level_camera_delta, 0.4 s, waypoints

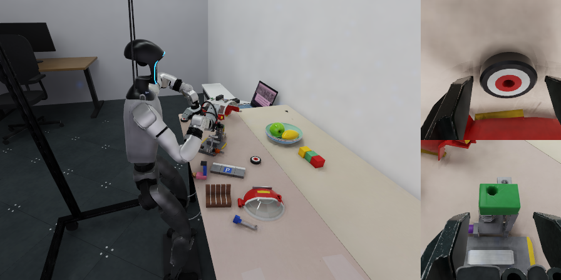R 35 488 918, 38 51 77, 90 0 -44, 52. L -63 568 1119, 19 97 16, -61 -1 80, 61. Camera 587, 0 53 85, 100 0 0

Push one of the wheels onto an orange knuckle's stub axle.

R500500500500500500500 L502505501500500499459
